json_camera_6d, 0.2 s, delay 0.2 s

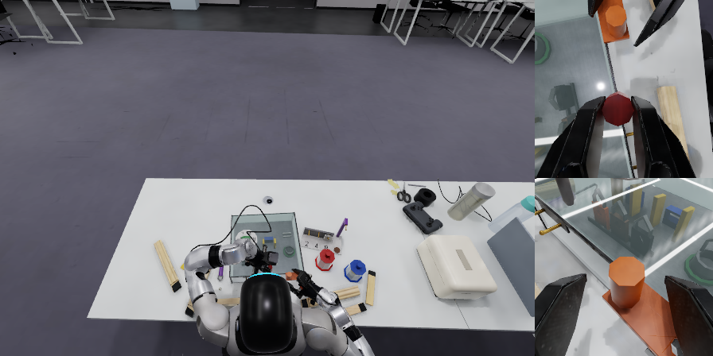R 85 374 905, -69 -21 69, 66 -56 50, 50. L 8 329 868, 48 62 63, -13 75 -64, 17. Camera 1027, 2 -65 -76
{"right": {"position": [0.085, 0.374, 0.905], "rotation": [-0.283, -0.803, -0.525, 0.661, -0.560, 0.499], "gripper": 0.050}, "left": {"position": [0.008, 0.329, 0.868], "rotation": [0.871, -0.226, -0.437, -0.128, 0.754, -0.645], "gripper": 0.017}}

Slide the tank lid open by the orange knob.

{"right": {"position": [0.085, 0.373, 0.905], "rotation": [-0.278, -0.804, -0.526, 0.663, -0.557, 0.500], "gripper": 0.046}, "left": {"position": [0.008, 0.329, 0.868], "rotation": [0.871, -0.224, -0.438, -0.130, 0.754, -0.644], "gripper": 0.000}}
